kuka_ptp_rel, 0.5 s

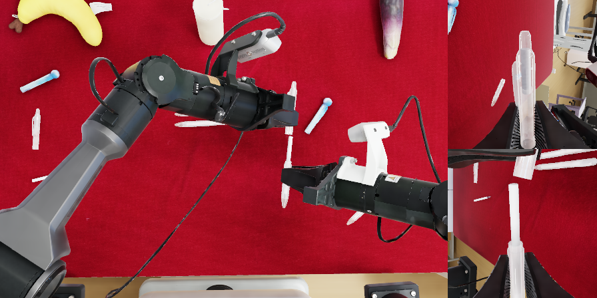R joints 6 81 -37 69 51 -40, 248 -108 209, 20 79 -58, 12 -61 -78, 10. L joints -32 124 -97 -61 59 3, 334 -102 212, -14 -82 -56, -3 -56 83, 10. Camera 257 -10 853, 5 0 -100, -2 -100 -1

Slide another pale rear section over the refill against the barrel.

R: GRIP(0.0)
L: PTP_REL {A1 0.09, A2 0.25, A3 -0.23, A4 0.18, A5 0.12, A6 -0.05}
L: GRIP(0.0)
